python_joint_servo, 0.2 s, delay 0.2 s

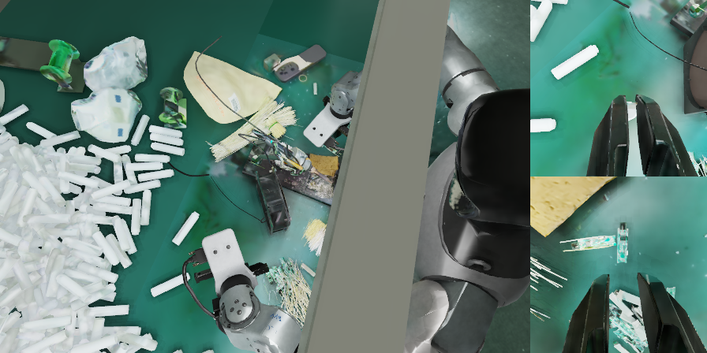R joints -58 -67 51 -33 37 87 38, 200 -194 42, 0 -1 -100, 90 -44 0, 18. L joints -40 62 -4 -21 -39 70 -40, 313 150 129, 47 -53 -71, -75 -66 0, 7. Camera 224 182 705, 12 -30 -95, -93 -37 0
right.servo_j([-1.018, -1.174, 0.892, -0.580, 0.646, 1.513, 0.663])
right.gripper.move(0.018)
left.servo_j([-0.706, 1.080, -0.071, -0.358, -0.683, 1.223, -0.695])
left.gripper.move(0.007)

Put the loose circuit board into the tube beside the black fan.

right.servo_j([-1.057, -1.192, 0.932, -0.556, 0.738, 1.479, 0.588])
right.gripper.move(0.019)
left.servo_j([-0.690, 1.054, -0.100, -0.334, -0.660, 1.192, -0.680])
left.gripper.move(0.000)
